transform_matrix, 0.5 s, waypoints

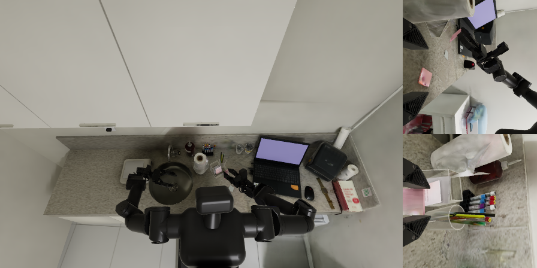R 419 -147 103, 70 52 -49, 51 -84 -16, 41. L 334 230 160, -20 -96 -17, -98 21 0, 64. Camera -112 36 1460, 54 0 -84, -1 -100 -1
right matrix: 0.495 0.512 0.702 0.419 0.135 -0.844 0.520 -0.147 0.858 -0.163 -0.487 0.103; gripper: 0.041
left matrix: -0.037 -0.978 -0.205 0.334 -0.166 0.208 -0.964 0.230 0.985 -0.002 -0.170 0.160; gripper: 0.064

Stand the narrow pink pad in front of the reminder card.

right matrix: 0.328 0.425 0.844 0.418 -0.116 -0.868 0.482 -0.117 0.937 -0.256 -0.236 0.110; gripper: 0.026
left matrix: -0.038 -0.978 -0.204 0.334 -0.166 0.208 -0.964 0.230 0.985 -0.003 -0.171 0.160; gripper: 0.065
